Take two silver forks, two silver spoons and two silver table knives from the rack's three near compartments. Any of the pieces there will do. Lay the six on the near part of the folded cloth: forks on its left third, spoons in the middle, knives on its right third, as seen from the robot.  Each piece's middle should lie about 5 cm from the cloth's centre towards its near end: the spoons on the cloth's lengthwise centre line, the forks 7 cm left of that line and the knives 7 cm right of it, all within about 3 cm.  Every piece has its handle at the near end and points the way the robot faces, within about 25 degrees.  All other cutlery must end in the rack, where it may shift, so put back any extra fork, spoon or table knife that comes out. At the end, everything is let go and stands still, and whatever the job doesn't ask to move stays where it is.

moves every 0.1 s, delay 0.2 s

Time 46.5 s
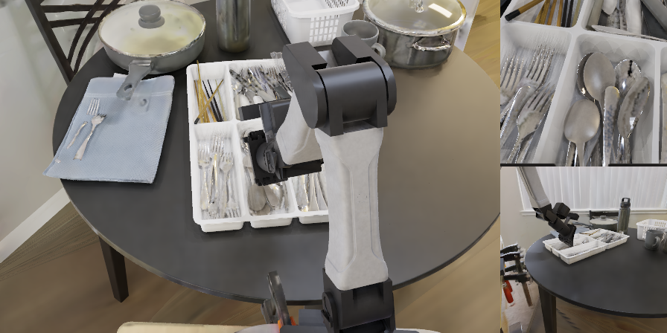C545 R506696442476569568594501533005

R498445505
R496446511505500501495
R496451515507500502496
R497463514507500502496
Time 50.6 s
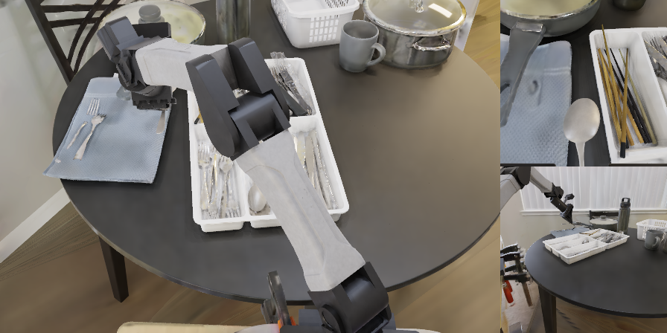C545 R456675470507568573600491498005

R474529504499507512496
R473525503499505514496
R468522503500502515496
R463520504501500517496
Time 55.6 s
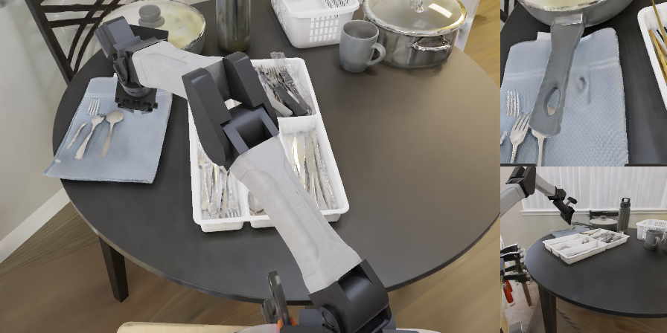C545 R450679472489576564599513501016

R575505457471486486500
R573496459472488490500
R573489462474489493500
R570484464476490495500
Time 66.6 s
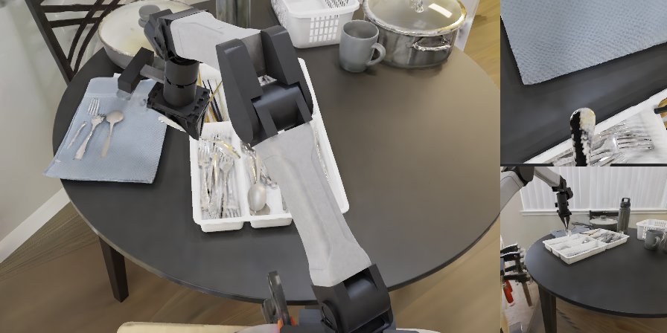C545 R470677450482597519521485597006

R442483538529453502494
R442490539529453501494
R446505539528454501494
R450521540525456501494
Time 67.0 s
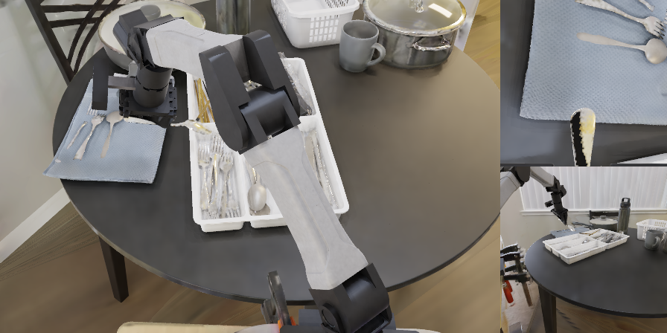C545 R454674456470591529479464591006

R459534536521463502494
R467541530516468502494
R473535526514473504494
R476526523514476505494
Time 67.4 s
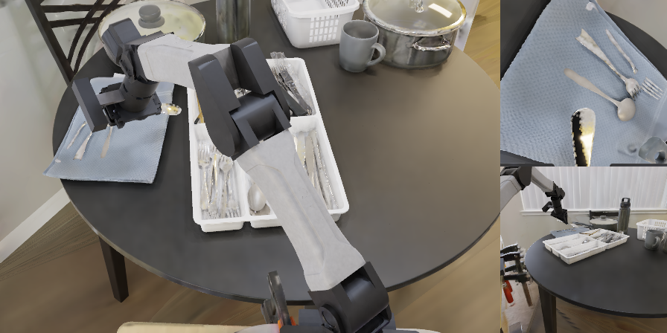C545 R443681463458585531449449570006

R479521523514479506494
R483521522513481507494
R485523520512482506494
R486525517511482505494
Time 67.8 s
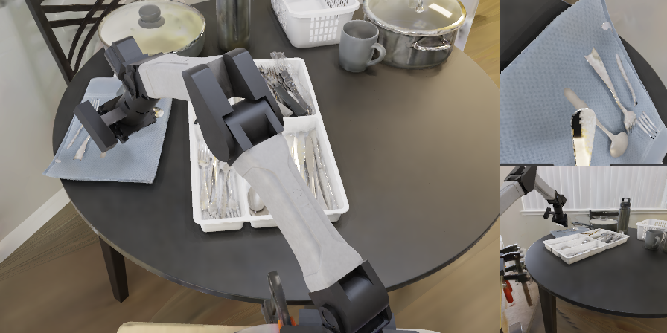C545 R436685467448580530439441553006

R486523514511483505494
R486520513512483505494
R485513513513484506494
R485511513513484506494
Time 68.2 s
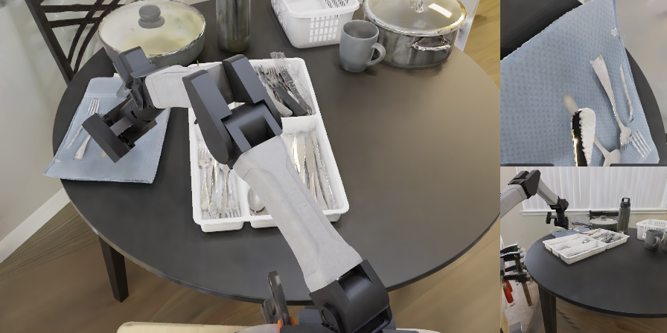C545 R433691469441576528435435539006

R489511512512487505494
R492512510510489504494
R496511509507492503494
R498510508506495503494
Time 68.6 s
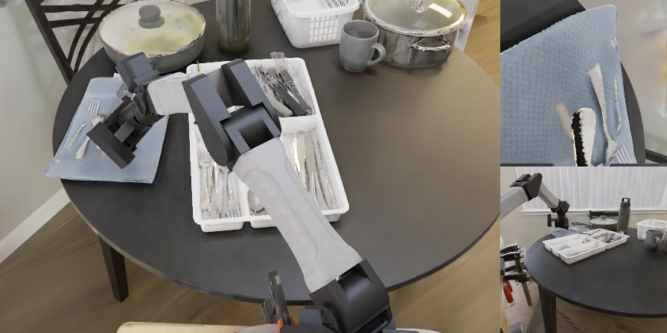C545 R429691470435571527434430526006

R499510508504496502494
R501512507504497501494
R502513507503498501494
R502511506
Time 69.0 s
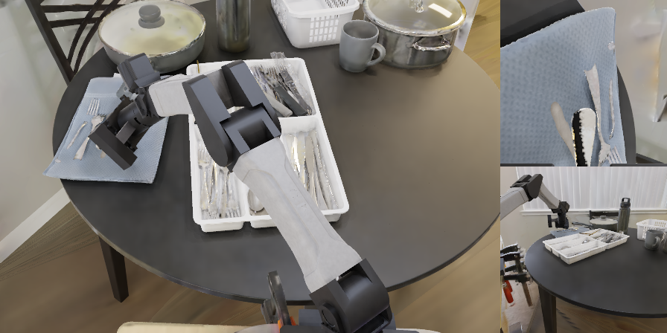C545 R428691471433569526434428521006

R501505505
R499498503
R496494502
R496493501
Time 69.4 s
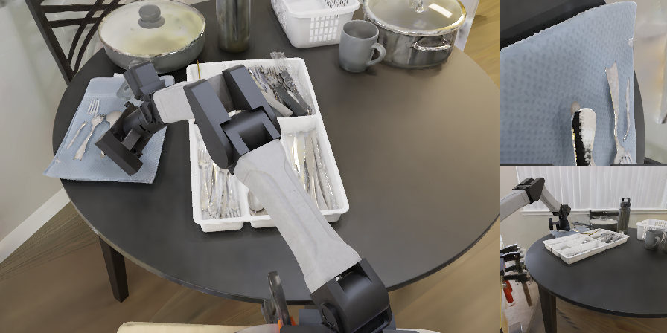C545 R430695472433569526434428520006

R497495500
R498496500
R498496500
R499496501
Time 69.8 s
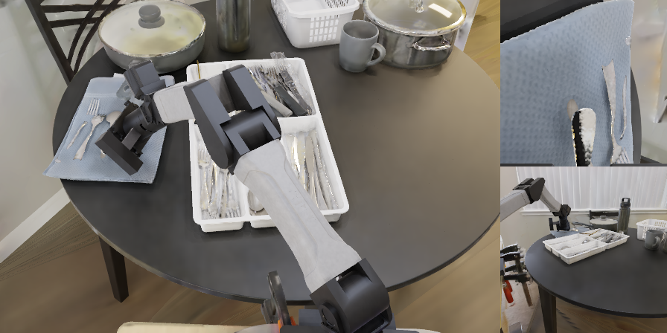C545 R429695473432568527434427519006

R499496501
R500496501
R499496501
R499496501500500500516
R500497501500500500515
R501499500500500500515
R502503498
R501503497
R501503497
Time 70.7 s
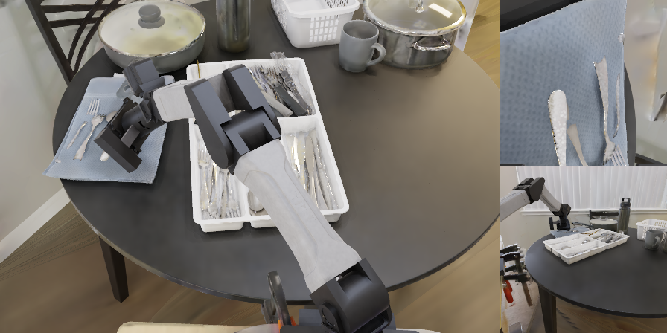C545 R429693473432568528435426519022

R502503498
R504491497497502500500
R505478496496504502500
R514470489488510502500
R523460483481516503500
R538451479475525506500
R550448476471533507500
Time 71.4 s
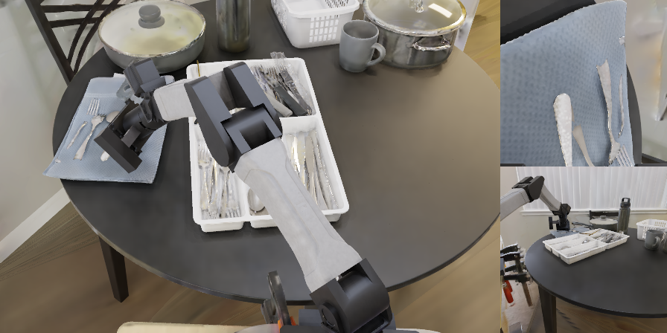C545 R431692470433570525436429528022

R564459475469540508500
R571473475468544508500
R577489473469547508500
R578499472471548508500
